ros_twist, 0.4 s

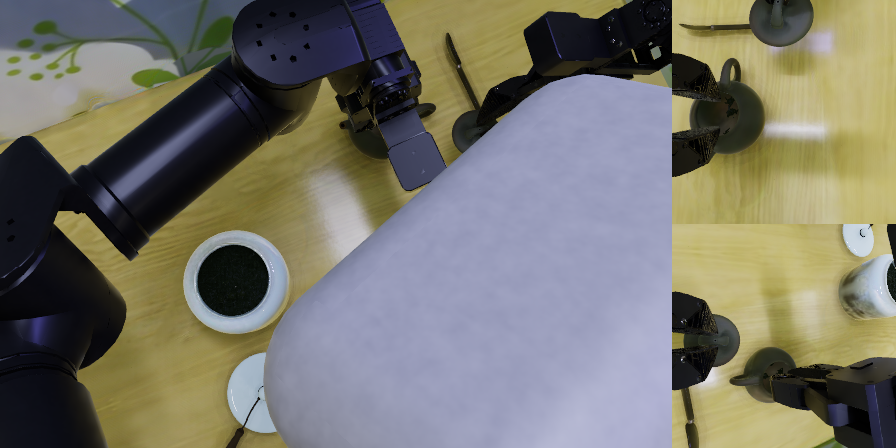R 269 -222 112, 13 51 -85, 97 -24 0, 9. L 349 -130 67, 0 -14 -99, 8 99 -14, 25. Camera 137 50 879, 14 -7 -99, -46 -89 0

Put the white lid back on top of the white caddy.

right_twist: {linear: {x: 0.000, y: 0.000, z: 0.000}, angular: {x: 0.00, y: 0.00, z: 0.00}}
right_gripper: {position: 0.000}
left_twist: {linear: {x: -0.025, y: 0.026, z: 0.096}, angular: {x: 0.01, y: 0.03, z: -0.12}}
left_gripper: {position: 0.024}
